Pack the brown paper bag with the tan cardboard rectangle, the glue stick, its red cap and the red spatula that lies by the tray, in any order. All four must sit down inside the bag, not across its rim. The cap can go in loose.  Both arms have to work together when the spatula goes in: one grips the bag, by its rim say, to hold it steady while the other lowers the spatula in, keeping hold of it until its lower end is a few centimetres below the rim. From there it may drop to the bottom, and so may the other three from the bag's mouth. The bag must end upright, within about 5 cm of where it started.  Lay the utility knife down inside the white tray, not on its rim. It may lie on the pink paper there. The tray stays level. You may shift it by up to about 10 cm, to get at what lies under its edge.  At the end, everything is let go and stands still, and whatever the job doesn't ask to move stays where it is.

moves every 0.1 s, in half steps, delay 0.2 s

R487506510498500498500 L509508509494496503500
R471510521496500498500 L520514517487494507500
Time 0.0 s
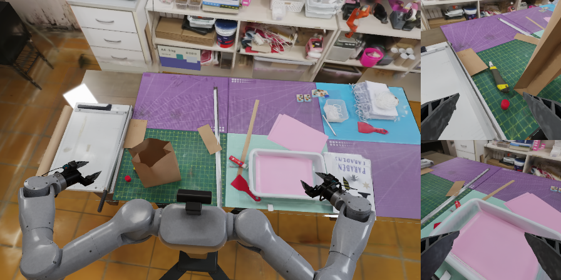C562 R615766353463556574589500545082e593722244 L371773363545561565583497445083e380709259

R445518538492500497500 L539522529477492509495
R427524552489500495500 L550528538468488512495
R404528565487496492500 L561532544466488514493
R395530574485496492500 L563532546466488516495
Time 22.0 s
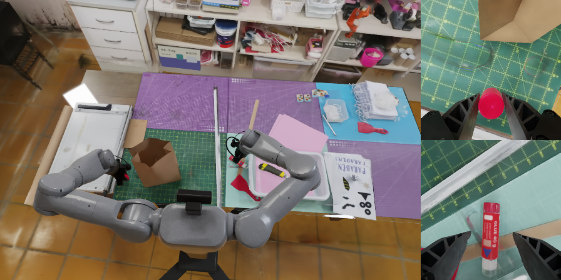C562 R541820398486598511556499583052e590715337 L392820367518598505529500404029e375701311

R492538501e479506522 L498372486507492491490
R498536504 L504372484508492487490
R498522502498500500460 L506372483508490485490
R498512496498500500460 L506372483510490487490
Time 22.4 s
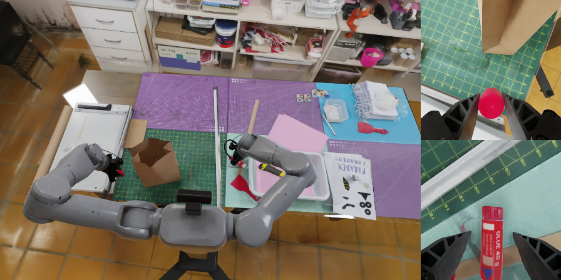C562 R540828399485598511557499582052e587718341 L392796364525596509533500406029e382683301

R498502498500500500471 L506372483510490487490e538468416
R500502498500500500482 L508372483510490485490e536480420
R500502498500500500481 L517374492510490485490
R500502498500500500481 L525376495510490487490
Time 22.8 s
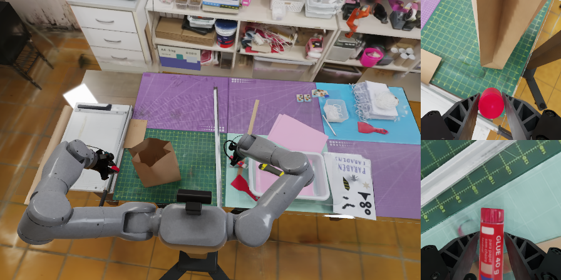C562 R540830399486598511557500582029e586719342 L395771360535592515539500408029e391674286

R486484498 L542380505510490487490
R472466501 L553384512510492487490
R461438505e489462505 L570400520507494489490
R459420509e488450503 L582410524507494489490
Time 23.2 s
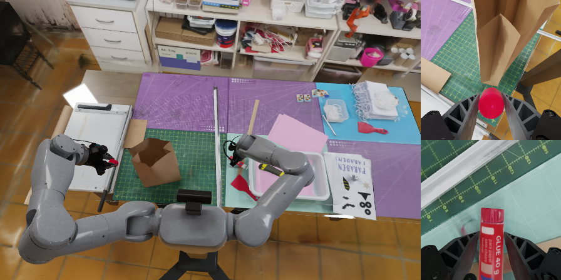C562 R539829398486599510557500582029e586718342 L402747359544587523546500411029e398671275

R461394509502498500490 L602444526505496493490
R463378508504498502490 L613470530504498497490
R451368504507492513490 L612502525
R444370495510488521490e508432463 L602518522
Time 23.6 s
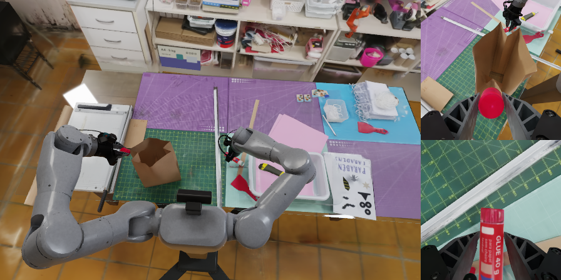C562 R531812398485599509557501582029e584709341 L420732365549582530551500414029e403668272

R437376488511486527490e513440457 L575540515
R433378484513484530490 L551552508
R428382481512482534490 L530554504
R424384479514482538490 L520548500
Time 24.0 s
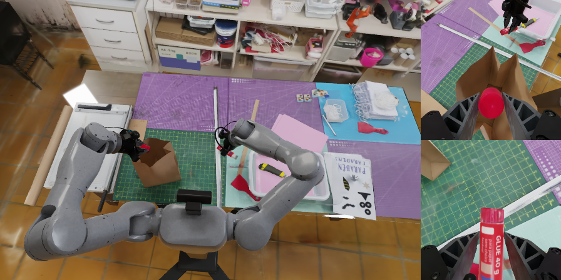C562 R518788396469594511549506587029e587698334 L437736370549582531552501414029e405666275

R426386479514482538490 L510528499498502500518
R426386477512482538490 L504510497498502500518
R426384477512482538490 L502500500500502500515
R426386477514482538490
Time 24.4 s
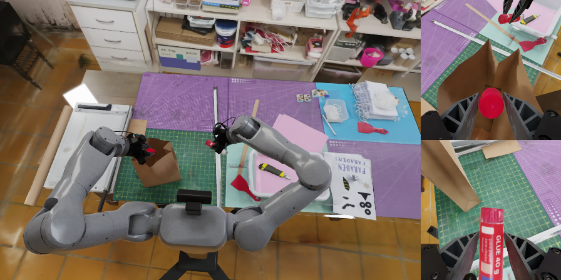C562 R503766391444582513535510593029e591696327 L441744370549582530551500414037e404665278

R424388475514480538490 L498484502
R425390471512480538490 L494468503
R425392467511480540490 L478454514500496500500
R424394465513478540490 L467444522502492500500
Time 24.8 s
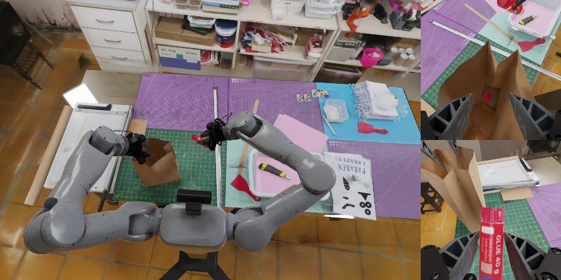C562 R487743386422562509519509598029e592696325 L440742370550582529550500413046e404665279

R430404463512478538490 L454458533502484500486
R436414466510480535490 L447476538502478500486
R451438474509486527490 L454492531500478500486
R464456480506488521490 L465496524500484500493
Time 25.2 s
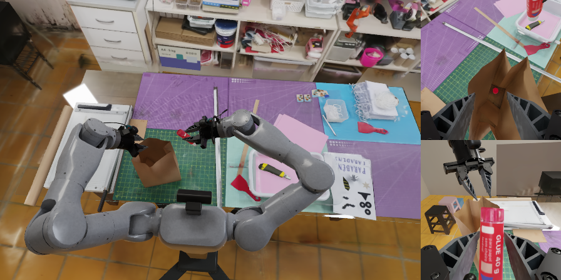C562 R472722379407537501502503600029e591697327 L433734375547582533557501418037e405665278

R481478490503494510490 L482498512498492500500
R492492497 L493500505
hold
hold
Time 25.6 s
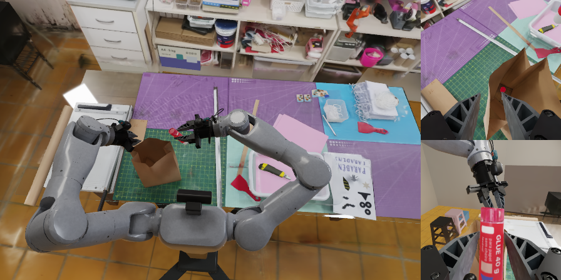C562 R466714375403526496496500600029e590697330 L427733379544582537564500423027e405664280

hold
R482498496500498504490 L505518505500502500500
R463498490499496508490 L511538511500506500500
R436502482498494514490 L513548510500506500500
R416502476498494518490 L511546507500504500500
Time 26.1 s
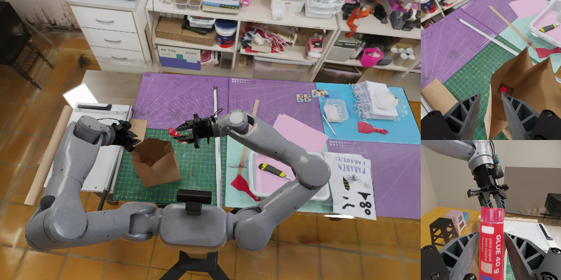C562 R464713375403524496495500600029e588698332 L428735380544582537564500423027e405664281

R399506470498492520490 L509542505
R389508467497490522490 L510542503
R415536472496490520490 L506526501498502500474
R444562479496494518490 L502510498498502500474
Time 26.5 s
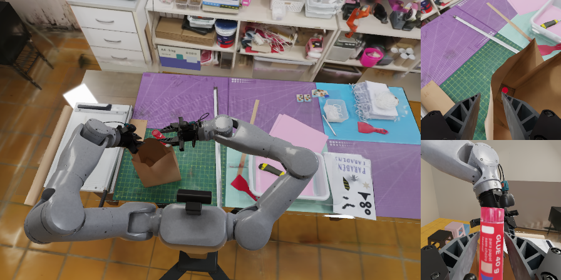C562 R447712371401510492492499600029e581699340 L430743382545582537562501422027e402665285

R475566493497498510490 L500500500500500500486
R491558495495498505490
R498530498498500504516e499528508
R500516502498500500516
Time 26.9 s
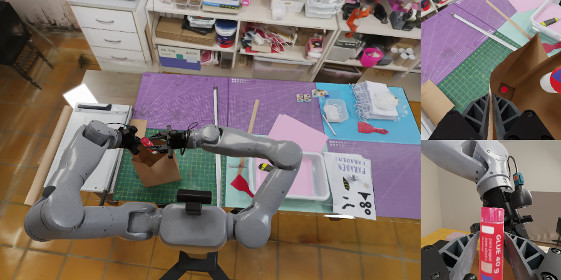C562 R438722368401499489489499599029e573706349 L430746381545582535562500421004e401665287

R502500500500500500513
hold
hold
hold
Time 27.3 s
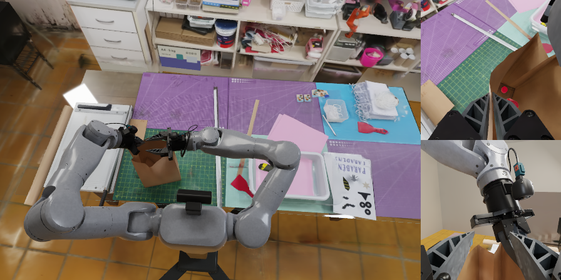C562 R437725368401498489489500599044e573709350 L430746381545582535562500421004e401665286

hold
hold
hold
R520498502
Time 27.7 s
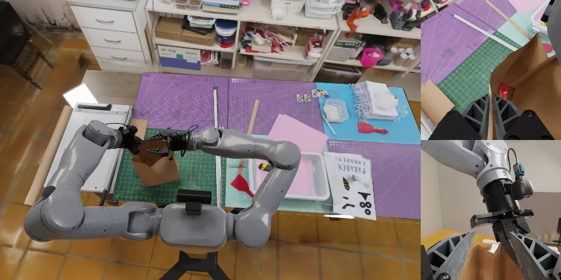C562 R438725368401498489489500599044e573709349 L430746381545582536562500421004e401665286

R540496505
R571492511
R591490515
R614500524499506488505
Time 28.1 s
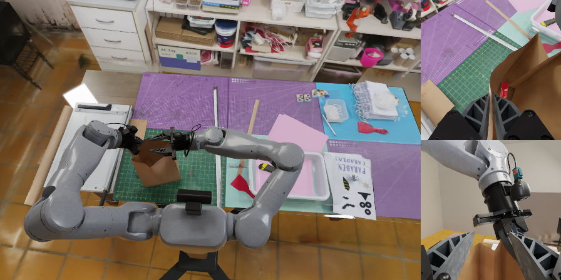C562 R443724368401498488488500599044e577709346 L430746381545582536562500421004e401665286

R626514525497510477505
R623530529496518463510
R615546530496522451508
R606550527496522445512
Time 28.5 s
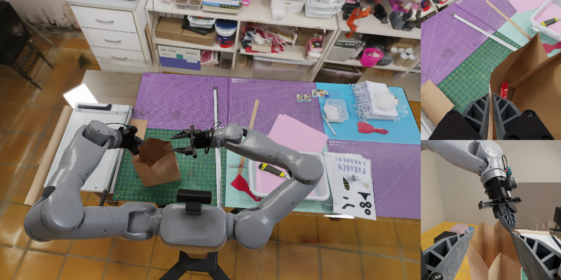C562 R465727371401511492492503600050e591708334 L430746381545582536562500421004e401665286

R600552526497522443508
R594554521497522441512
R592554521497522441508e507484473
R591562517495520443511e500484486
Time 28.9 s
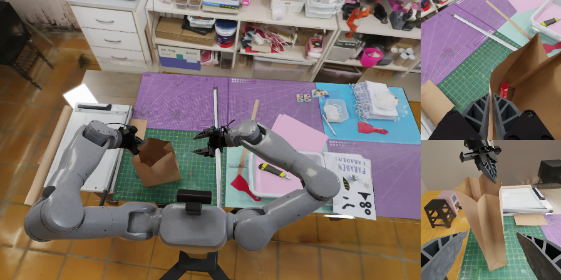C562 R486740377413550505510507599064e598703321 L430746381545582536562500421004e401665286

R587570514490520444507
R584584508487522444508
R580592504485522444505
R573602495480522447505
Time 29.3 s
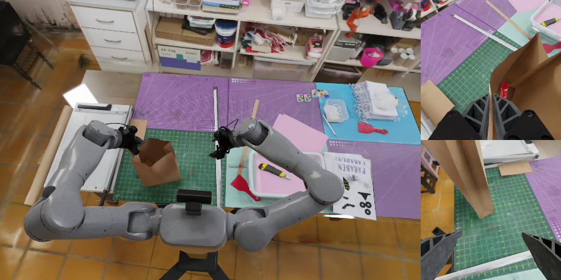C562 R505754380443581512528505596077e598699319 L430746381545582536562500421004e401665286

R568608490478522449500e451456542
R561616481473522453500e427438552
R561616479473522453500
R559616479473522453500
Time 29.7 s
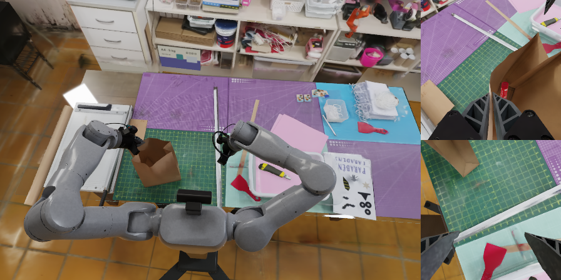C562 R519775379477597506546506589082e590693325 L430746381545582536562500421004e401665286

R557620477471524454500e385482585
R555618476473522455500e379502588
R555614480475518457500
R543598479481512470500
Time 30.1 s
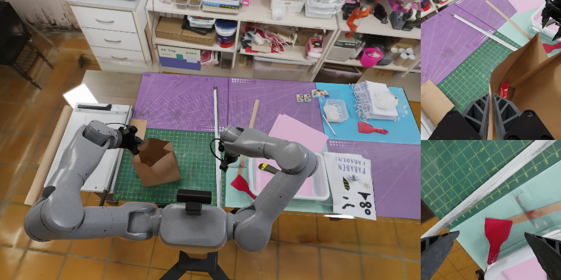C562 R531798375507599488563505577082e572687339 L430746381545582536562500421004e401665286

R533584480486508478500e424536547
R524570481491506487500e433526534
R524564485495502491500
R520556482
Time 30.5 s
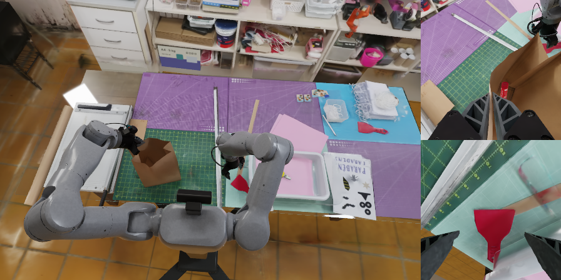C562 R539817371524594476571501571082e556694351 L430746381545582536562500421004e401665286

R516550484e466520516
R509528489e467506510
R508508497
hold
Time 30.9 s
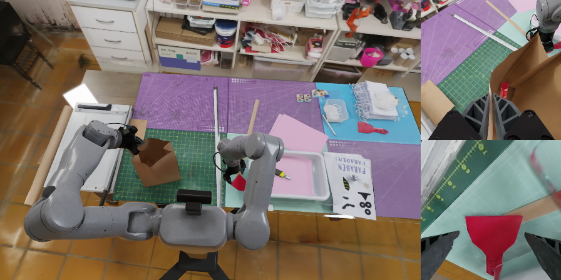C562 R542827368525593474571501570082e550699355 L430746381545582536562500421004e401665286

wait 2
R500504502
R498508502
R498510500e467500504
R500506500e461494503
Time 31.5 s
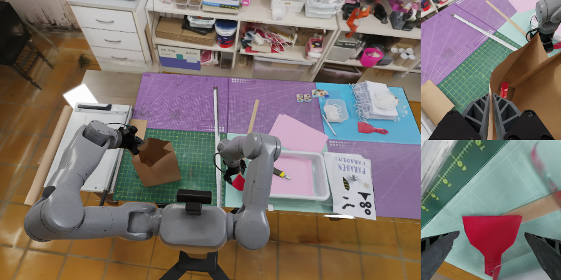C562 R542828369526593474571500570082e548699355 L430746381545582536562500421004e401665286

R504504502
R502506502
R500508500
R500508500e473502503
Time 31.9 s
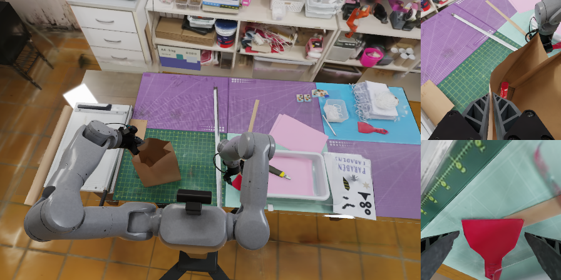C562 R542829368526593474571500570082e543699356 L430746381545582536562500421004e401665286

R500508500e468502502
R504508500
R502508502
R500506500
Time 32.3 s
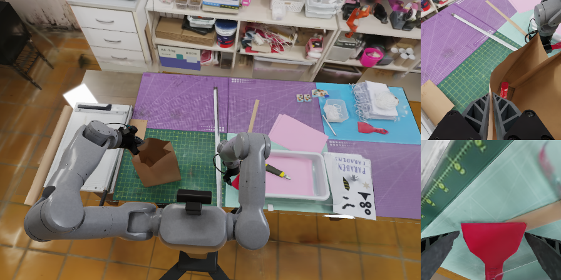C562 R542831368526593474571500570082e540700356 L430746381545582536562500421004e401665286

R500500500
hold
R500498500
R500496500
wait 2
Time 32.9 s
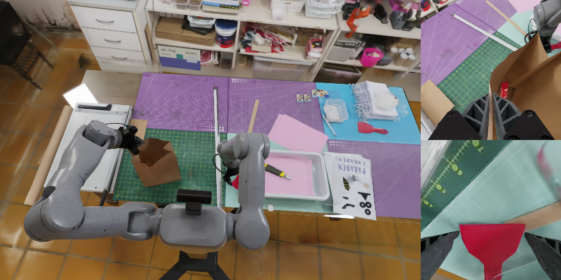C562 R542831369526593474571500570082e539700356 L430746381545582536562500421004e401665286

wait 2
R500502500
R500504500
R500504500500500500473
R500502500500500500473e490500501
R500502500500500500480e490500501
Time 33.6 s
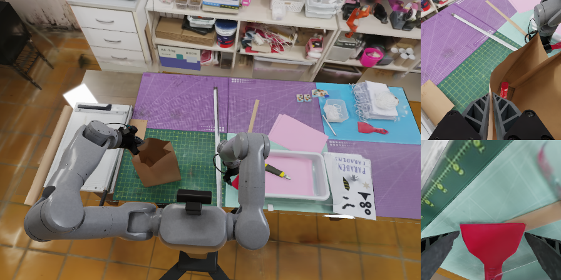C562 R542831368526593474571500570079e539700356 L430746381545582536562500421004e401665286

R500502500500500500480
R500502500500500500480
hold
hold
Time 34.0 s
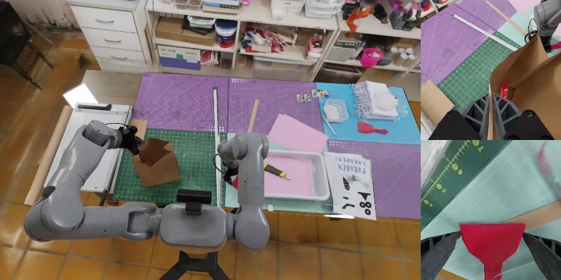C562 R542831369526593474571500570076e538699356 L430746381545582536562500421004e401665286

R496494500502500502490
R494486499503500504490
R478486495
R463490494
R448488500502498502490e460488495
R444482510e457486491
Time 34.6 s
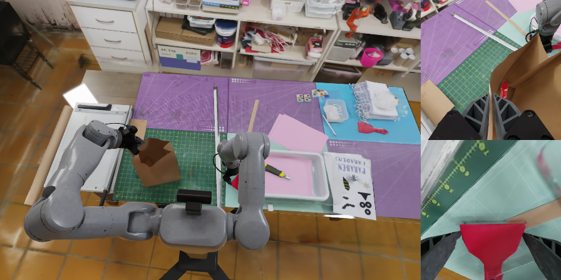C562 R540829368524594475571500570076e538697355 L430746381545582536562500421004e401665286

R439466525505496505490
R435454535507496507490
R433430538511492509490
R431412538513488512490
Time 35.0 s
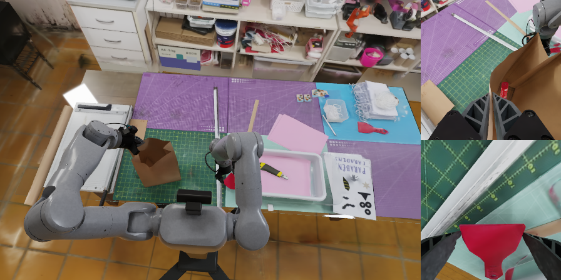C562 R529825370522595477570501571076e532694353 L430746381545582536562500421004e401665286

R438388533518484520490
R444376528521482527490
R451368524522482533490
R453366521522480537490
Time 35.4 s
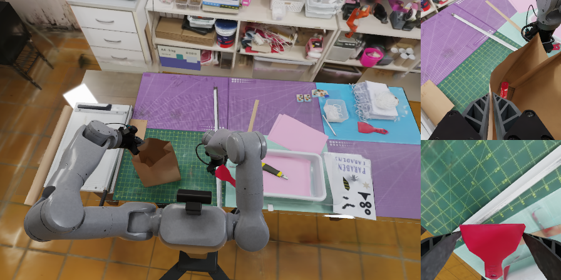C562 R516807376513598487563502577076e533681345 L430746381545582536562500421004e401665286

R457364519522478539490
R458364517524478539490
R456364515522480539490
R454364511520480539490
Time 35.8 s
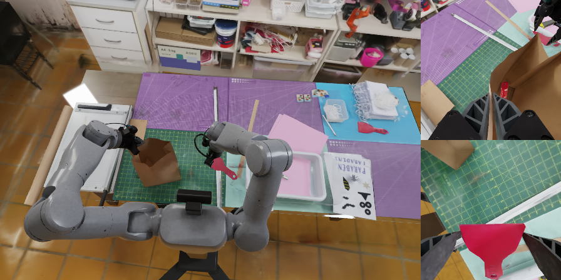C562 R506781380489599502549504587076e547667330 L430746381545582536562500421003e401665286

R451364508520480539490
R451366506518480536490e570506452
R449366502514480534490e562512467
R446366500512480534490
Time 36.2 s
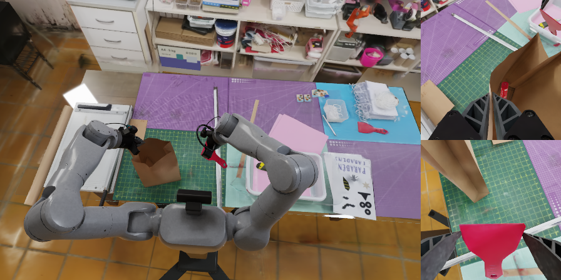C562 R497755381462592511534503594076e561663317 L430746381545582536562500421003e401665286

R444370495510480533490
R443372491508480531490
R441374487507480529490
R441374485507480529490e509508509
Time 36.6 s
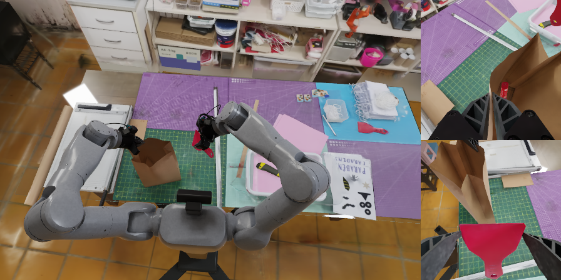C562 R486729380441580510520503598076e569665313 L430746381545582536562500421003e401665286

R431382484507480529490e502510520
R420392480504480533490
R398420474502478532490
R382446472500480530490
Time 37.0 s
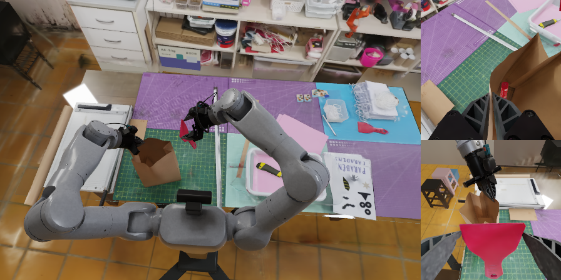C562 R473704377424565503505501600076e570666315 L430746381545582536562500421003e401665286

R384480472499484526490
R394498473497486522490
R420508478496490516490e473514543
R440510483499492510490e480514536
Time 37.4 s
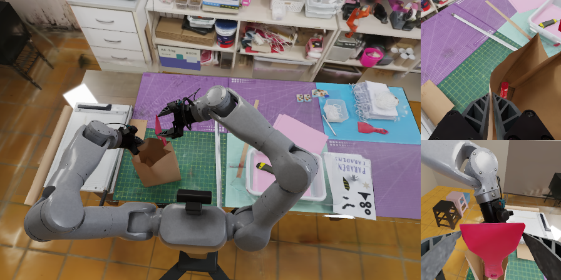C562 R451693372412547494493499600076e564667322 L430746381545582536562500421003e401665286

R469506490499496506490
R487506494
R496502498
R498502496
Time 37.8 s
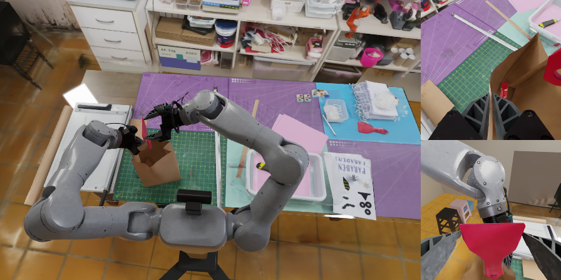C562 R441694370409541491490499599076e560669327 L430746381545582536562500421003e401665286

R498502496
hold
hold
hold
